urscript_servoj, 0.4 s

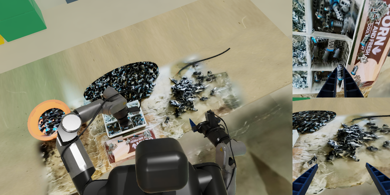R joints 18 -21 -32 -142 122 -70 71, 342 -308 139, 78 24 -57, 26 -96 -4, 101. L joints -95 49 -95 -85 -70 -73 -75, 359 138 67, -20 -3 -98, -89 -42 19, 11. Camera 13 6 1215, 41 -2 -91, -10 -99 -2
servoj([0.3131, -0.3606, -0.5599, -2.4742, 2.1363, -1.2280, 1.2468]) # right
rq_move(0) # right
servoj([-1.6527, 0.8606, -1.6557, -1.4791, -1.2159, -1.2654, -1.3082]) # left
rq_move(227) # left

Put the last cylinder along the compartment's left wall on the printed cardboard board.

servoj([-1.6580, 0.8785, -1.6587, -1.5100, -1.2211, -1.2590, -1.3187]) # left
rq_move(255) # left
